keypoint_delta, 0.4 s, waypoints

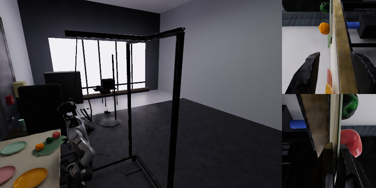R -816 845 1284, -99 0 -12, 0 -100 0, 5. L -631 843 965, -78 0 62, 0 100 0, 40. Camera 850, 0 26 97, 100 0 0

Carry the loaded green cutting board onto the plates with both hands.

R519501479518493433518503434 L492500504500495499500504498
